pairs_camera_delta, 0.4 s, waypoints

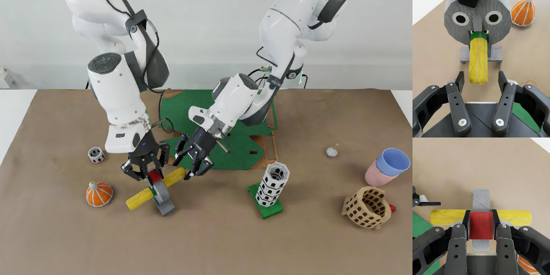R -141 111 764, 19 77 61, -79 49 -37, 31. L -78 104 867, -57 75 33, -60 -65 46, 60. Camera 878, 2 -58 -81

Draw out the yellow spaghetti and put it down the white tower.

R: position x=-6 y=+1 z=+17 rotation rx=+0.0 ry=+0.6 rz=-0.2 grip=-31 | L: position x=-11 y=+14 z=-4 rotation rx=-0.1 ry=-0.7 rz=+0.6 grip=+1
